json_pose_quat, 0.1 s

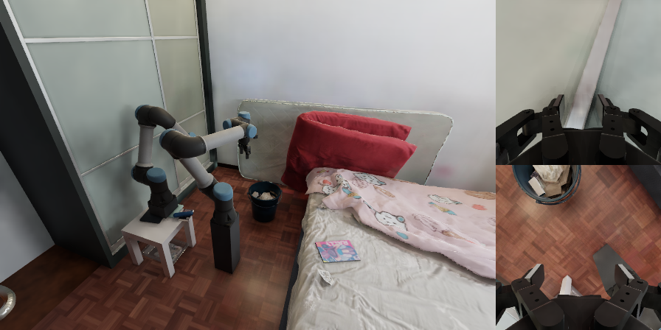R 322 -257 750, -3 0 -100, -67 -74 2, 85. L 532 523 580, 11 82 -57, -94 -9 -32, 40. Camera -994 -804 1485, 81 32 -49, 37 -93 0
{"right": {"position": [0.322, -0.257, 0.750], "rotation": [0.006, 0.934, -0.358, -0.012], "gripper": 0.085}, "left": {"position": [0.532, 0.523, 0.580], "rotation": [0.405, -0.702, 0.538, 0.230], "gripper": 0.040}}

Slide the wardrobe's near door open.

{"right": {"position": [0.322, -0.256, 0.750]}, "left": {"position": [0.533, 0.527, 0.581], "rotation": [0.407, -0.702, 0.538, 0.229]}}
